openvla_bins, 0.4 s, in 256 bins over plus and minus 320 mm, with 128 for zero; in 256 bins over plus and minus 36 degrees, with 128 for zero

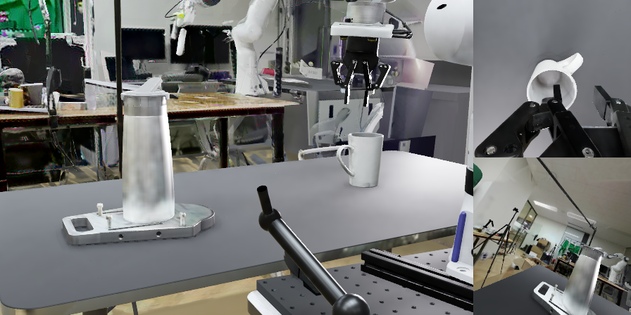R 285 -135 1385, -7 98 16, -93 -12 34, 42. Camera 338, 0 -98 -19

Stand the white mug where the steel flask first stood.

141 130 128 130 135 129 121
